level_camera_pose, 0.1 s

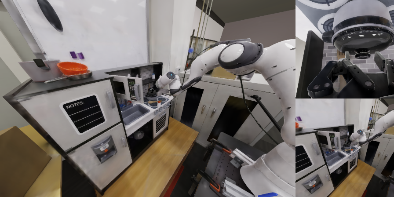R 29 373 848, -41 64 65, -84 0 -54, 56. Camera 464, -2 48 88, 100 4 0
R507593462459564565416500446056

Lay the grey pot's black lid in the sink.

R507593462459564565416501446052
